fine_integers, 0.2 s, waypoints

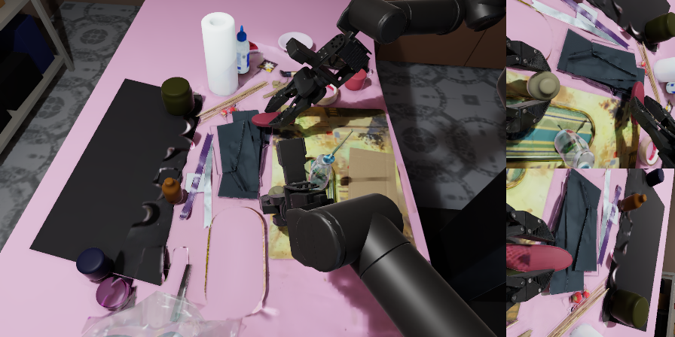R 419 -197 67, 65 20 -73, 30 -95 1, 44. L 381 55 67, 20 -59 -79, -95 -30 -1, 46. Camera 392 444 723, 7 -58 -81, -99 -12 0
41899,-19658,6655,-27941,-4302,-11059,4448,38125,5507,6704,21418,-15735,7505,4577

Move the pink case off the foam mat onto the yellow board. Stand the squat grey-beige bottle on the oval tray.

36419,-21947,6029,-27984,-4307,-10971,3105,34388,3886,6288,20565,-16485,7164,3379
